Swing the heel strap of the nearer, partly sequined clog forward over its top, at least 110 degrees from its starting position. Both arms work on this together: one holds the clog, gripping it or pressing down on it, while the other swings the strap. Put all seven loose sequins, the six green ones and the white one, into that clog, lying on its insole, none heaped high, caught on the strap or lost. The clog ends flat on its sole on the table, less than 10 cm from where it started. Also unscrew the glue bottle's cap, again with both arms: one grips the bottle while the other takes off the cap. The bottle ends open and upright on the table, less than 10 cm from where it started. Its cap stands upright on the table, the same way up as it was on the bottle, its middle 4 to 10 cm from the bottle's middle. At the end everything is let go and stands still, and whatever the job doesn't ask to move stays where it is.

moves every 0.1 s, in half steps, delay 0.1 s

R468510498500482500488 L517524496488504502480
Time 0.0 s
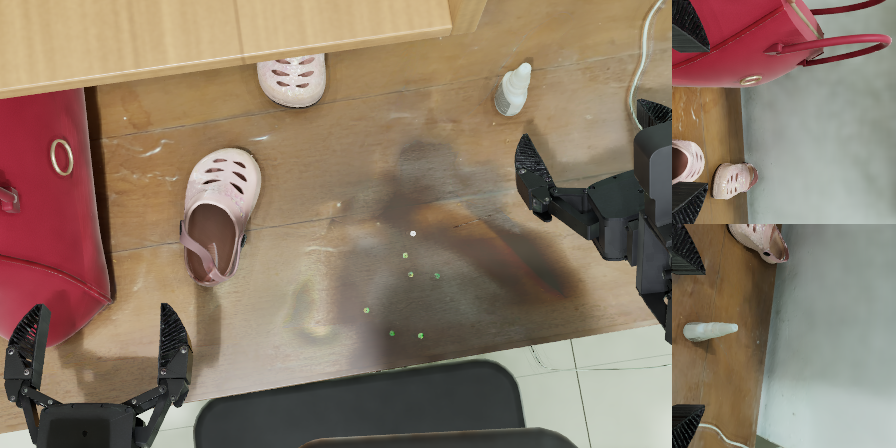C580 R560719318478559578596497529106e604705204 L451718276499525597600499501105e454667137

R436520496500462500488 L533548492473508503480
R410538491498446500473 L554570491459514503460e429512515
R397544489496438499478e606442572 L566582490453516506460e419540532
R393548488496434499469e588446598 L576584490451520506460
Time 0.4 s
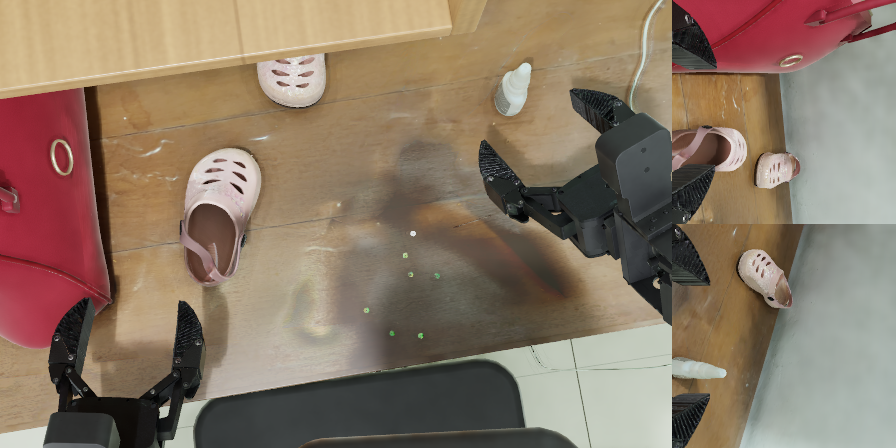C580 R545722317456558568583498555087e616699210 L458731274504547588600501495075e448670139

R394544492498434498478 L576582492451520504460
R392544490500436498470 L561562500461516503460
R390540492500436500478 L548546506471512504460
R392540494498434500469 L527522508486506502470
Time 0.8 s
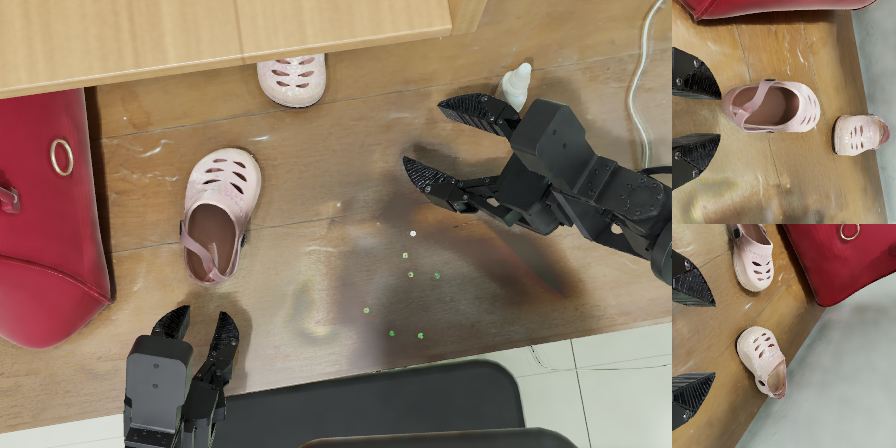C580 R523730314429558540549499587054e626692231 L470748270511574566599501483024e443687151

R393538498500434500478 L513500510498502500484
R391536500502436500469
R388538496500436502478 Le485500504
R401532499500444502474 Le483498506
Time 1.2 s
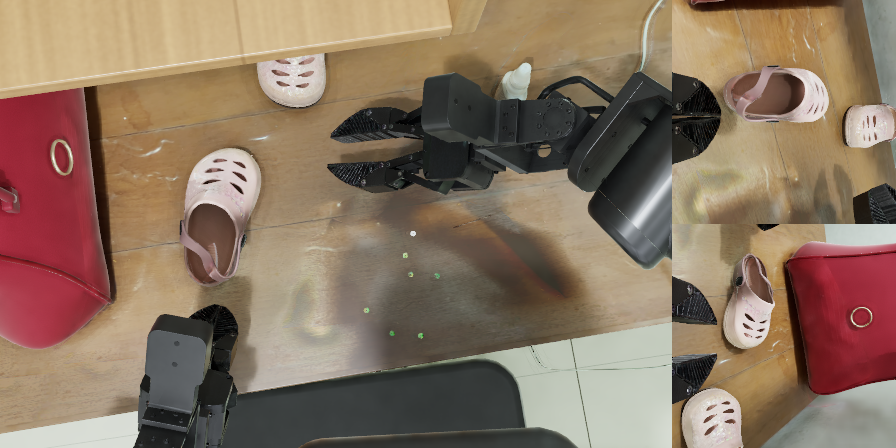C580 R501738312418558502503500600021e616693253 L473749271512577563598500481000e444693156

R417528503500454500483 L496502501
R453516504500476498492
R483504506500494500500
R501502504
